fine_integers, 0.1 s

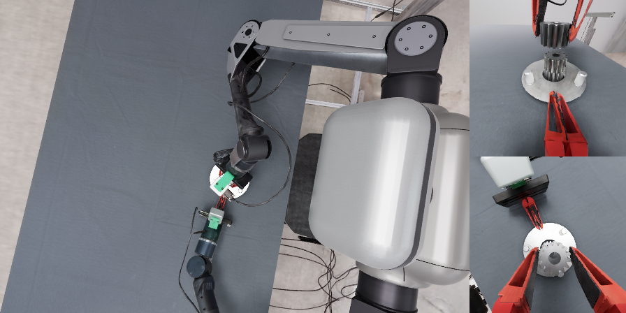R 310 38 89, 26 39 -88, 84 -55 0, 42. L 318 107 16, -17 -93 -33, -99 17 2, 0. Camera 291 20 925, 1 -7 -100, -99 -16 0
30953,3750,8947,-25015,-13495,-6337,4221,31772,10715,1556,13115,-15380,9056,0

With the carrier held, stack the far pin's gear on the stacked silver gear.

30510,3680,8255,-24656,-13691,-6323,0,31745,11351,96,13435,-15641,9078,0
